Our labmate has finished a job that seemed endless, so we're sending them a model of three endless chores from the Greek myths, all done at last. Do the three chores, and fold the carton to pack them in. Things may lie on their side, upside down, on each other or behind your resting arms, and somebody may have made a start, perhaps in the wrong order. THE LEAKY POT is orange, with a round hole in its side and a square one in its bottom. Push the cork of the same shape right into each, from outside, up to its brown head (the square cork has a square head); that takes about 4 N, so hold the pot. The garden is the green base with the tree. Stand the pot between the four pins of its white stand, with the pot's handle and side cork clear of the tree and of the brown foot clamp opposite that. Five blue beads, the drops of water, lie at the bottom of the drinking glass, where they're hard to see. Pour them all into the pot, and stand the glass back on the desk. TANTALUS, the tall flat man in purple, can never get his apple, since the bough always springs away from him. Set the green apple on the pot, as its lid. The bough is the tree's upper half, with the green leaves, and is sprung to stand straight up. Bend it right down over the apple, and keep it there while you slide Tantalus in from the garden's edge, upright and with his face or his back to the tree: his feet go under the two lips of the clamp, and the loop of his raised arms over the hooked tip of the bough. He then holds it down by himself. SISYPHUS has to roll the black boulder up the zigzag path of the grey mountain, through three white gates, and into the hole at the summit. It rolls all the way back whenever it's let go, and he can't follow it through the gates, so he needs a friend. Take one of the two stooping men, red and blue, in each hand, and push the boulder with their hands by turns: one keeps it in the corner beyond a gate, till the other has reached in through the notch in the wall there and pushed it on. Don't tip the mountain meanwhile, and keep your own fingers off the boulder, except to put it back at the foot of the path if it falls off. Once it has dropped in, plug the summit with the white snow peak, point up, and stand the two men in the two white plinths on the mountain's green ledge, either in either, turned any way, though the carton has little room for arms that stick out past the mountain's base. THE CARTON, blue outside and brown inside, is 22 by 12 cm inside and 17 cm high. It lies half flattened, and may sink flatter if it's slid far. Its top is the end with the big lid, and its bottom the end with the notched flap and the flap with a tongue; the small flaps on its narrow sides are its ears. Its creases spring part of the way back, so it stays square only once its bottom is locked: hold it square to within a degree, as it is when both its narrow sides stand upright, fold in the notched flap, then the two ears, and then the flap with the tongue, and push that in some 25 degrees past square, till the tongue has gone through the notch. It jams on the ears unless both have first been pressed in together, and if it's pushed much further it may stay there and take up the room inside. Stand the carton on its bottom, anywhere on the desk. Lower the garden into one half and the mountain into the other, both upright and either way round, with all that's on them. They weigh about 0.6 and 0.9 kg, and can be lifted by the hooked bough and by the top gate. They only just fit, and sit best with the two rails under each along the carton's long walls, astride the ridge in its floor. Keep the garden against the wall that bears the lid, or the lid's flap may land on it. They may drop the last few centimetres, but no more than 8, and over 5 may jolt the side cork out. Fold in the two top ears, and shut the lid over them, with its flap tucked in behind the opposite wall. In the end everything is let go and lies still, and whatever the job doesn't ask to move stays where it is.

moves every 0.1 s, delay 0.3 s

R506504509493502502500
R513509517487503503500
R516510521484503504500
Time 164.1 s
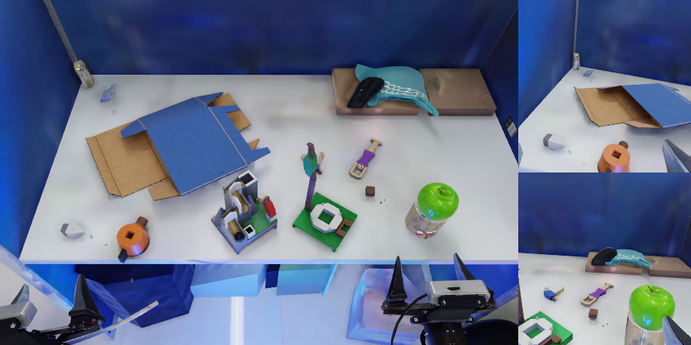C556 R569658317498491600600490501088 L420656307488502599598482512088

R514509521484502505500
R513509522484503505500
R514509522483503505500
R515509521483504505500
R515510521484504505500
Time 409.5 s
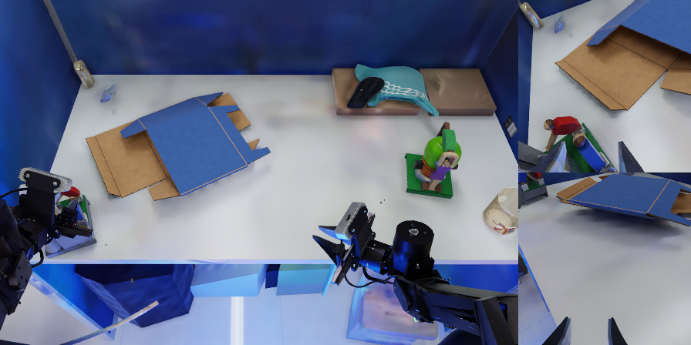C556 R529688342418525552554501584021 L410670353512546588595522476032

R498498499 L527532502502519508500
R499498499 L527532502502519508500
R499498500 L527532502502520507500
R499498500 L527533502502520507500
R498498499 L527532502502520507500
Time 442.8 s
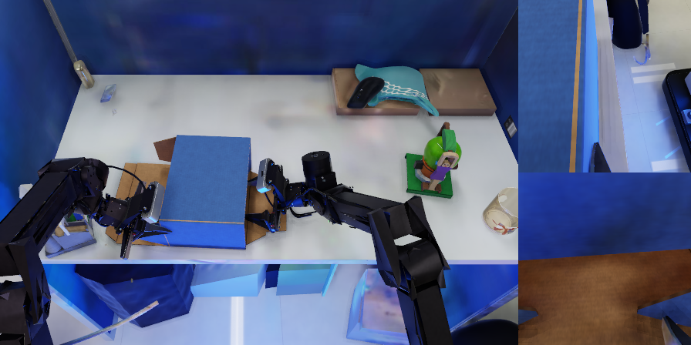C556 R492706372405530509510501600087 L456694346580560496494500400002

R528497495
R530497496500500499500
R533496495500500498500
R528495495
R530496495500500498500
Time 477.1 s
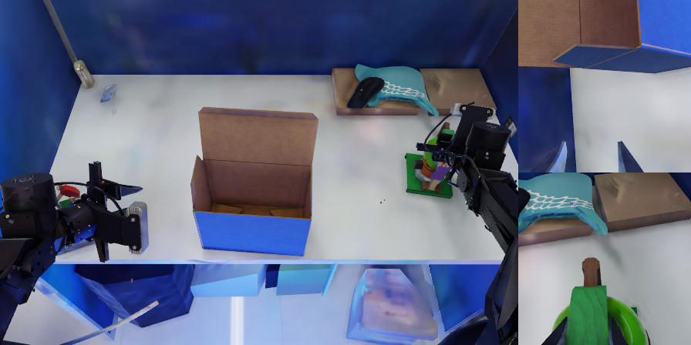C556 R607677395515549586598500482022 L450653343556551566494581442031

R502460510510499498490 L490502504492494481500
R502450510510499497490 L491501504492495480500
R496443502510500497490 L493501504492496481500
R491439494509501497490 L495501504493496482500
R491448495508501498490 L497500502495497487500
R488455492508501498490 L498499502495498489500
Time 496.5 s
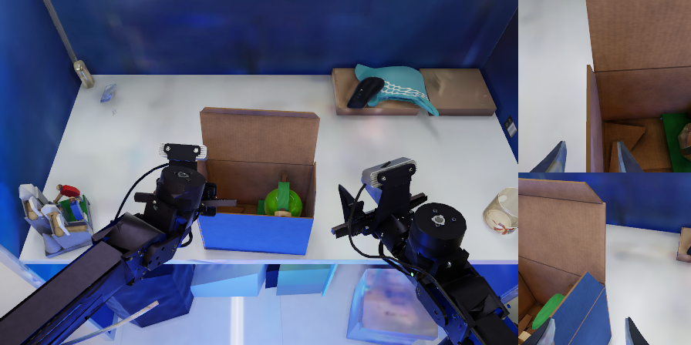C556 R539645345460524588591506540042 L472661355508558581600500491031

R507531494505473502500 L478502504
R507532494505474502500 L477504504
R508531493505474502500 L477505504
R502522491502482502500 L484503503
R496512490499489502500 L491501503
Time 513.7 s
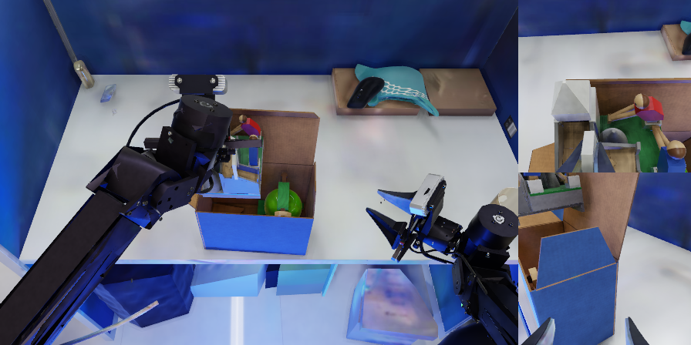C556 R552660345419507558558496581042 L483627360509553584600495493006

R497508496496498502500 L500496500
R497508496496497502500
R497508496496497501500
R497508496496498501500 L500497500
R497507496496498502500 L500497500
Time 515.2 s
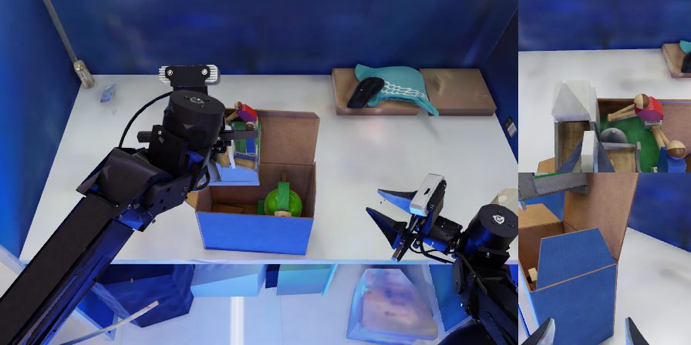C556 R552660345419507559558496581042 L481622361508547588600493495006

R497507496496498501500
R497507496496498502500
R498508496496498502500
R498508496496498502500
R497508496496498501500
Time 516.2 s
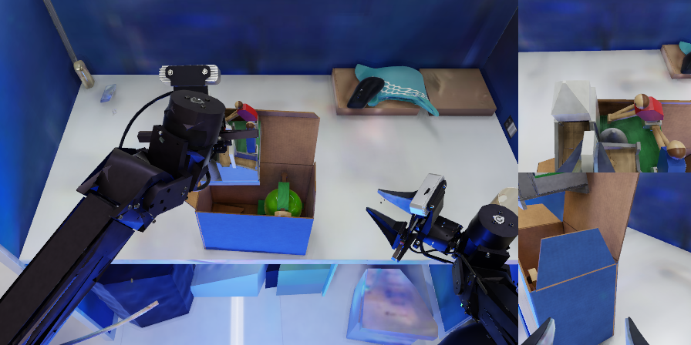C556 R552660345419507559558496581042 L482621361508547588600493495006

R497508496496497502500 L503528501493502505495
R497509496495497501500 L502520500494502503495
R497508496495498501500 L502517500495502503495
R497508496496498501500 L503516500495502503495
R497507496496498502500 L502518500495501503495
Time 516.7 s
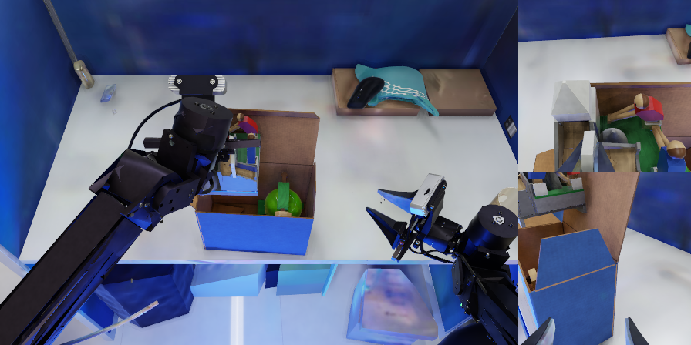C556 R552660345419506559558496581042 L482628361507552585600497494006

R497507496496498502500 L501520500494501503495
R497508496496498501500 L501519500494501503495
R498508496496498501500 L502519499494502503495
R498508496496498501500 L501517499495502503495
R498508496496498502500 L500514499496501502495
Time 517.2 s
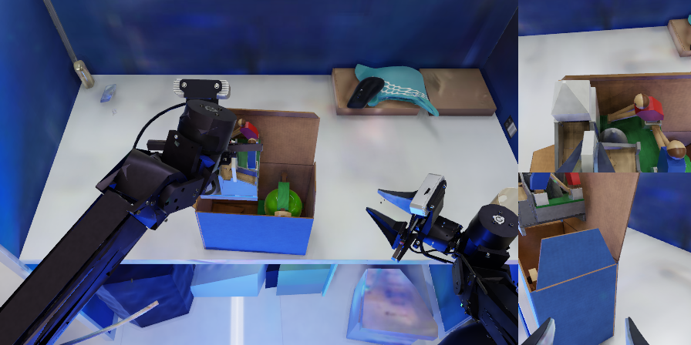C556 R552660345419507558558496581042 L483631362506554584600499493006

R497508496496497502500 L500511499496501502495
R497508496496497501500 L500509499497501502495
R497508496496498501500 L500509499497501502495
R497508496496498501500 L500509499497501502495
R497507496496498501500 L500509499497501501495
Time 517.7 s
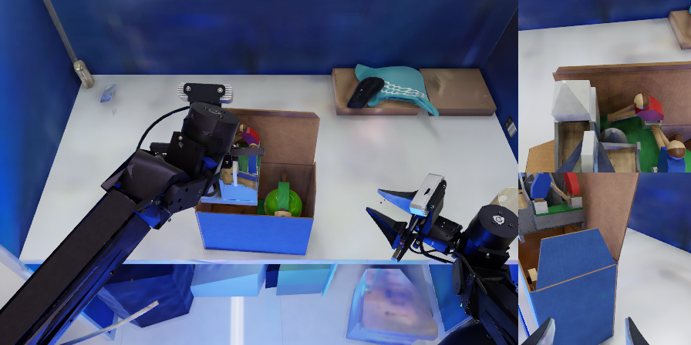C556 R552660345419507559558496581042 L483634362506556582600500492006

R497508496496498502500 L500509499497501501495
R498508496496498502500 L500508499497501501495
R498508497496498501500 L500506499
R497508496495497501500 L501506499
R497508496495497502500 L501506499
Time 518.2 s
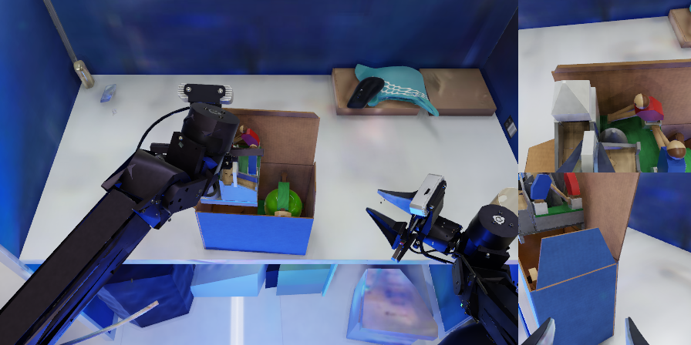C556 R552660345419507559558496581042 L483635362507557582600500492006

R498508496496498502500 L500506499
R497508496496498501500 L500505499
R497508496496498501500 L500505499
R497508496496498501500 L500505498
R498508496496498502500 L500505498
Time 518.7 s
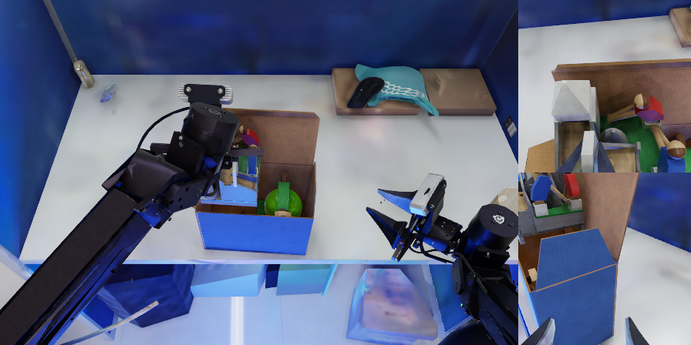C556 R552660345419507559558496581042 L483635362506557582600500492006

R498508496496498502500 L499505499
R497508496496497501500 L499505499
R497508496496497501500 L500505498
R497508497496498501500 L500505498
R497508497496498502500 L499505499
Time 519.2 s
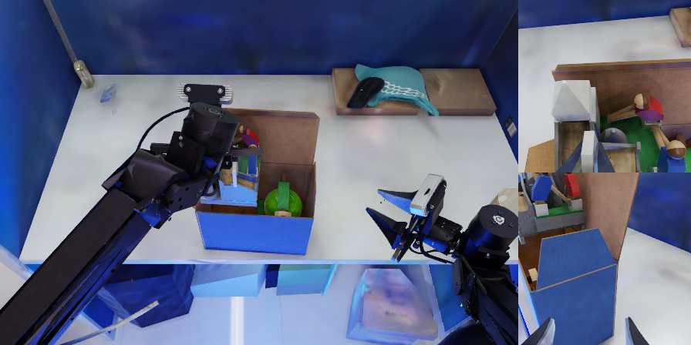C556 R552660345419507559558496581042 L483635362506557582600500492006

R498508497496498502500 L499505499
R498508496496498501500 L500505498
R497508496495498501500 L500505498
R497508496495497502500 L500505499
R498508496496498502500 L499505499
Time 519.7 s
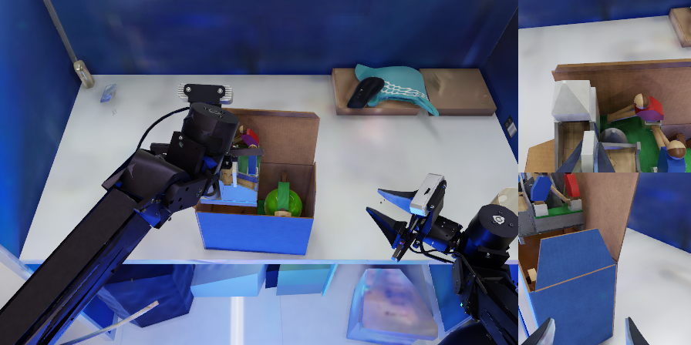C556 R552660345419506559558495581042 L483635362506557582600500492006

R498507496497498501500 L499505499
R497508496496498501500 L500505498
R497508496496497501500 L500505498
R497508496496497501500 L500505499
R497507496496498501500 L500505499
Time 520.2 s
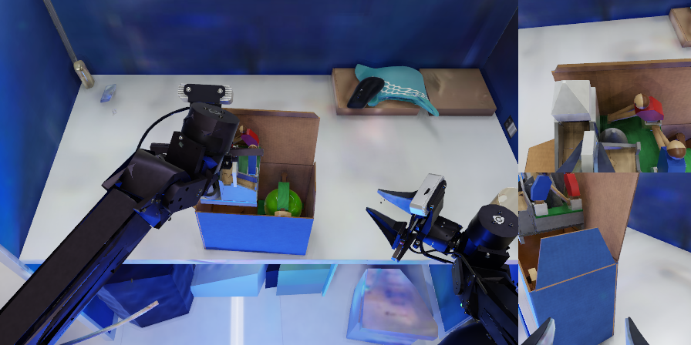C556 R552660345419507559558496581042 L483635362506557582600500492006

R497508496496498502500 L500505499
R497508496496498502500 L500505499
R498508496496498502500 L499505499
R498508496495498501500 L500504499
R497508496495497501500 L500502499
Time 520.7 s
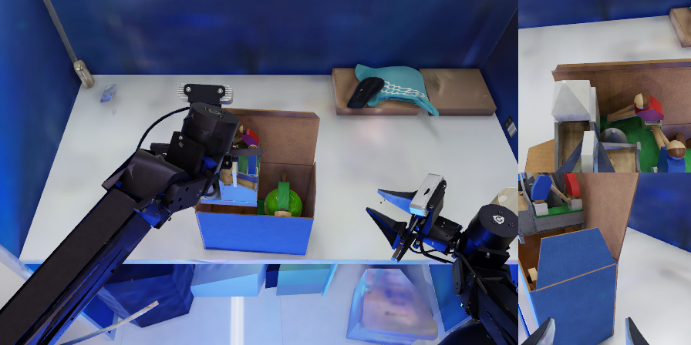C556 R552660345419507558558496581042 L483635362506557582600500492006

R497508496496497501500
R497508497496498502500
R497508496496498502500
R498508496496498501500
R498508496496498501500
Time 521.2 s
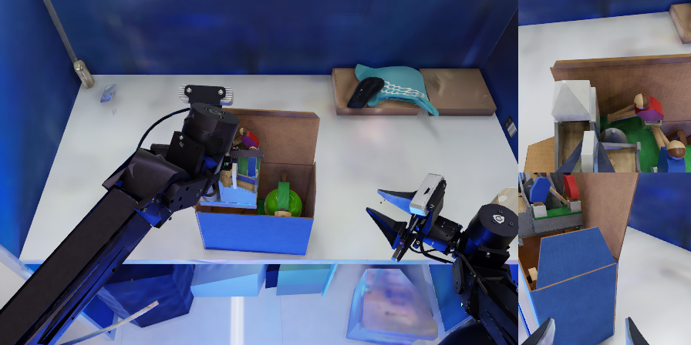C556 R552660345419507558558496581042 L483636362506558581600500492006

R497508496496498501500
R497507496496497502500
R497508496496498502500
R497508496496498501500
R498508496496498501500
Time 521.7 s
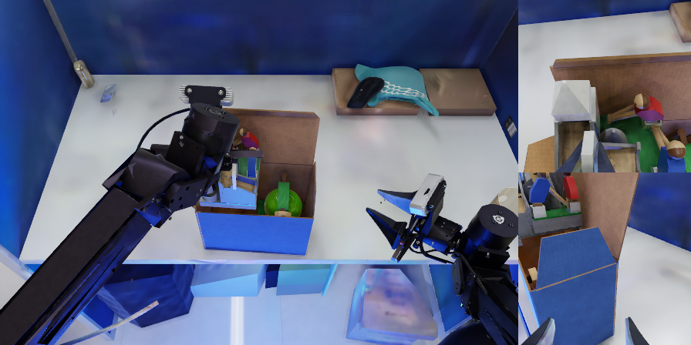C556 R552660345419507558558496581042 L483636361506559581600501492006

R498508496496498501500
R497507497496497501500
R497507497496497502500
R497508496496498502500
R497508496496498501500
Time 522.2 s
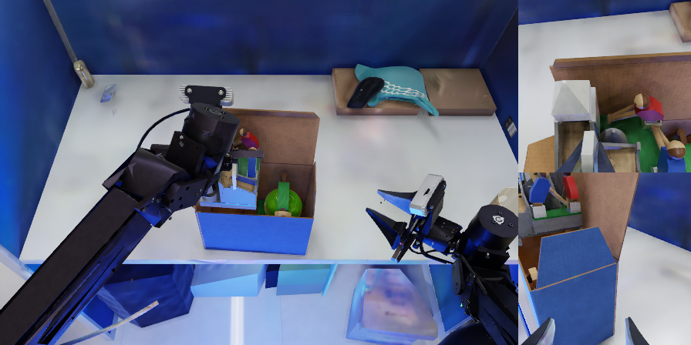C556 R552660345419507558558496581042 L483636361506559581600501492006

R498508496496498501500
R498508496496498501500
R497507496496498502500
R497507496496498502500
R497507496496498501500
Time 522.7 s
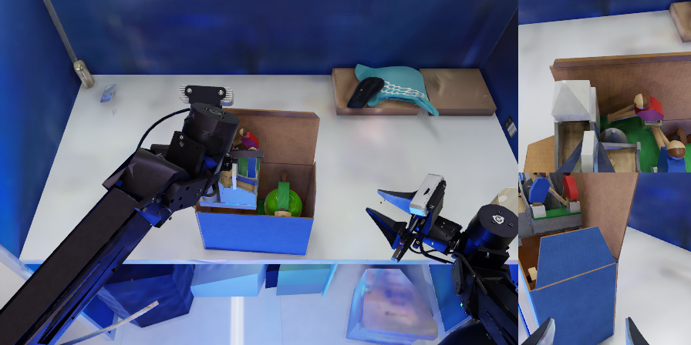C556 R552660345419507558558496581042 L483636361506559581600501492006

R498508496496498501500
R498508496496498501500
R497508496496497501500
R497508496496497501500
R497507497496498502500 L498506499501499500495
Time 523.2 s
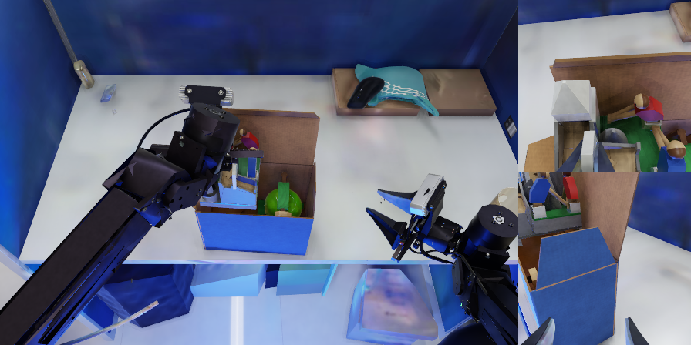C556 R552660345419507559558496581042 L483636361506559581600501492006

R497507496496498502500 L496511499502499499495
R498508496496498502500 L496515499
R498509496496498501500 L497513500
R497508496496498501500 L497513501503499498495
R497509496495498501500 L497516501503500498495
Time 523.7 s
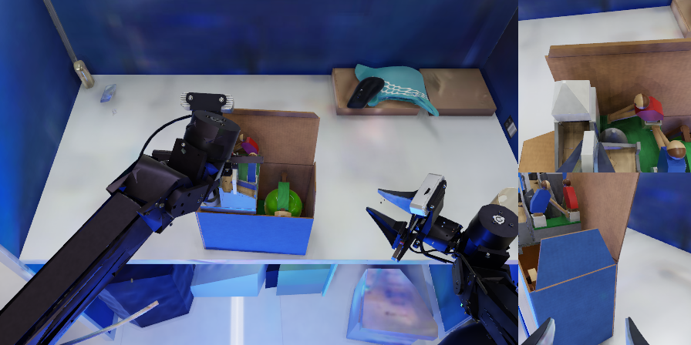C556 R552660345419506559558495581042 L483641361506559580600501492006

R498508496495498502500 L497518501
R498508497496498502500 L499517501
R497507497496497501500 L500513501
R497508496496497501500 L500504501
R498508496496498501500 L500502501
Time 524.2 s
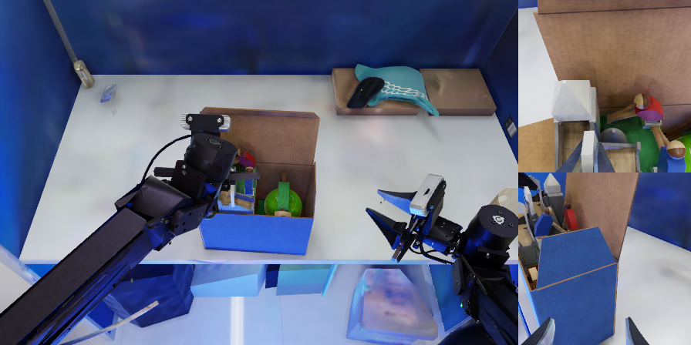C556 R552660345419507559558496581042 L481651361506559580600500493006

R497508496496498502500 L500502501
R497508496496498502500 L500504500
R497508496496498501500 L500504499
R497508496496498501500 L500503499
R498508496496498501500 L500502500
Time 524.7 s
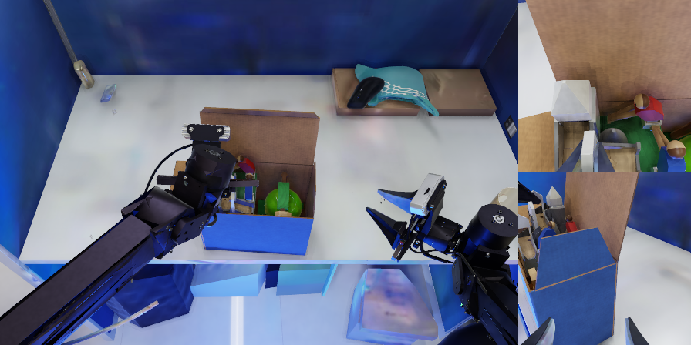C556 R552660345419507559558496581042 L481657361506558581600500493006

R498508496496498501500 L500502500
R497508496496497502500
R497508496496497502500 L500497500
R497507496496498501500 L500495500
R497508496496498501500 L500495500
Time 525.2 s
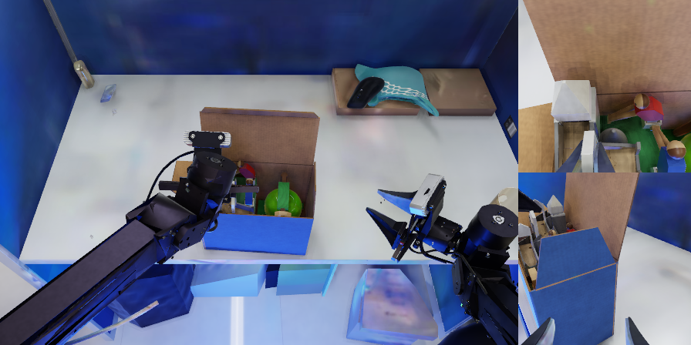C556 R552660345419507559558496581042 L481661361506559581600500493006

R498508496496498501500 L500496500
R498508496496498502500 L500496500
R497508496496497502500 L500496500
R497508496496497501500 L500497500
R497508496495498501500 L500497499
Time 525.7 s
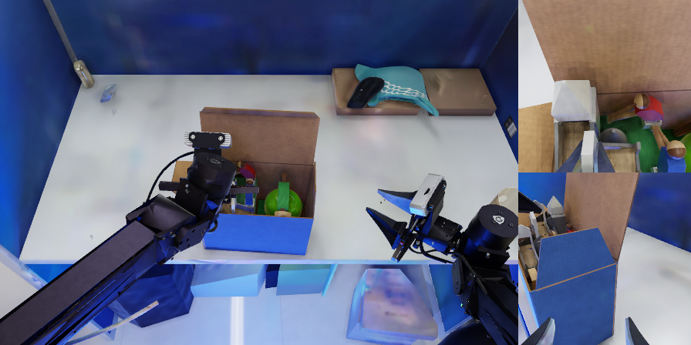C556 R552660345419507559558496581042 L481661361506558581600500492006

R497508496495498501500 L500497499
R497507496496498502500 L500497500
R498507496496498502500 L500497500
R498507496496498501500 L500497500
R497509496496497501500 L500498500
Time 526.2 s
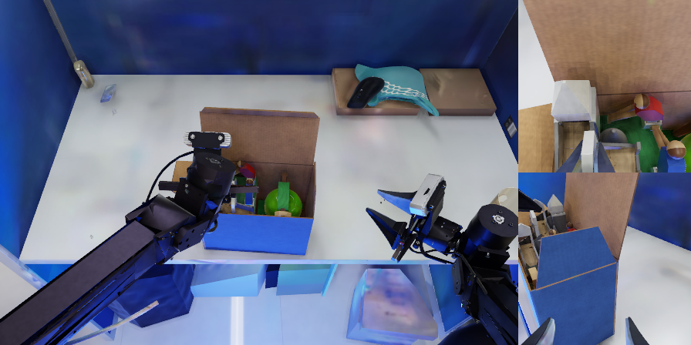C556 R552660345419507559558496581042 L481660361506558581600500492006

R497508496496497501500 L500497500
R498507497496498501500 L500497500
R497507497496498502500 L501497499
R497508496496498502500 L501497500
R497507496496498501500 L500497500
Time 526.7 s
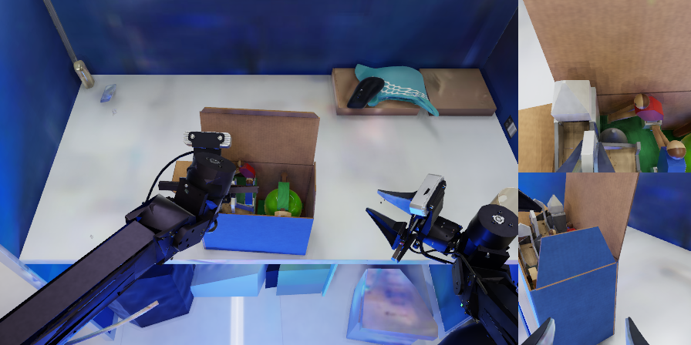C556 R552660345419507559558496581042 L481660361506558581600500492006

R497508496496497501500 L500497500
R498508496496498502500 L500498500
R498508497496498502500 L500498500
R497508497496498501500 L500497500
R497508496496498501500 L500497500
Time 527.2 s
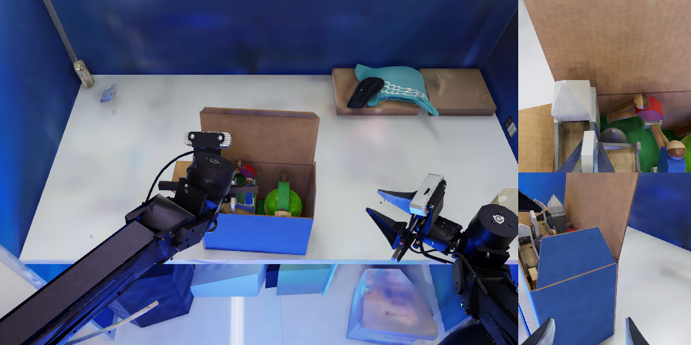C556 R552660345419507559558496581042 L481660361506558581600500492006

R498508496496498501500 L500498500
R498507496496498501500 L500498500
R497508496496497502500 L501497499
R497508496496497502500 L501497499
R497507496496498501500 L500507500
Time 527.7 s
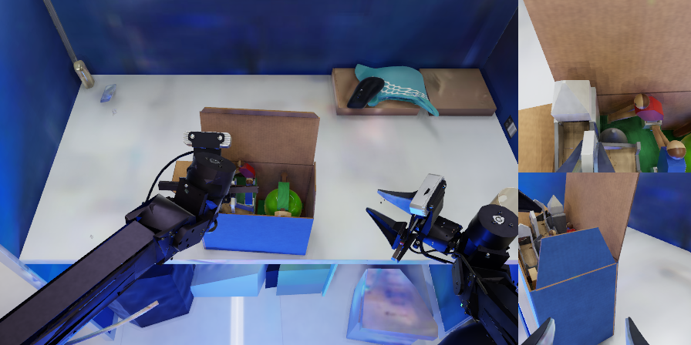C556 R552660345419507559558496581042 L481660361506558581600500492006

R497507496496498501500 L499517500
R498508496496498501500 L500514500
R498508496496498502500 L501512500
R497508496496497502500 L501511502
R497508497496497501500 L501513502
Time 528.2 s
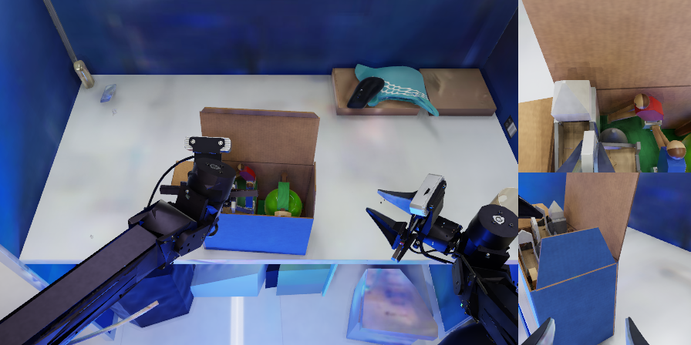C556 R552660345419507559558496581042 L481664361507558581600500492006

R497508496496498501500 L500514501
R497508496496498501500 L501512501
R497508496496498502500 L502510501
R497508496495498502500 L502506501
R498508496496498501500 L501506501
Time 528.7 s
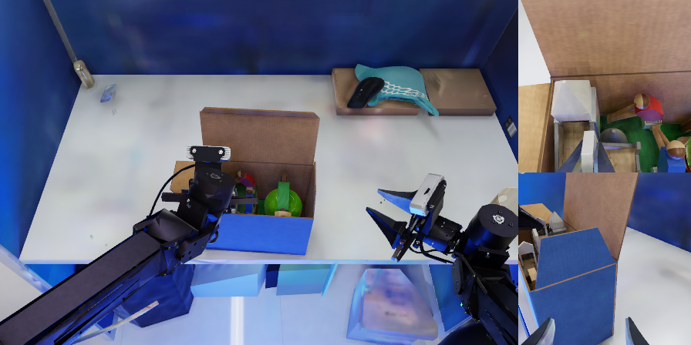C556 R552660345419507559558496581042 L481670361507558582600499492006

R498508496495498501500 L501508501
R497508496496497501500 L501510501
R497507496496497502500 L501509501
R498507497496498502500 L501505500
R497507496496498501500 L501502500
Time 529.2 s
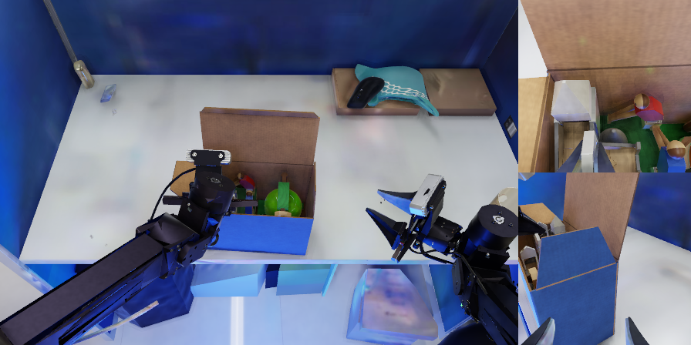C556 R552660345419507559558496581042 L481672361507557582600499493006

R497508496496498501500
R497508496496498501500
R498508496496498501500
R498508497496498501500
R497508496496497502500
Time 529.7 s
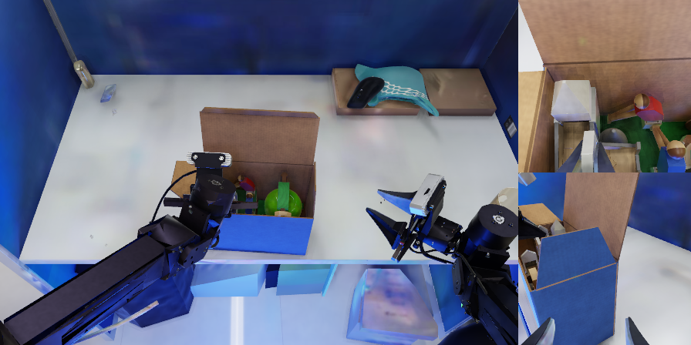C556 R552660345419507559558496581042 L481674361506557582600499493006

R497507496496497502500
R497507497496498501500
R497507496496498501500
R498507496496498502500
R498507496496498502500
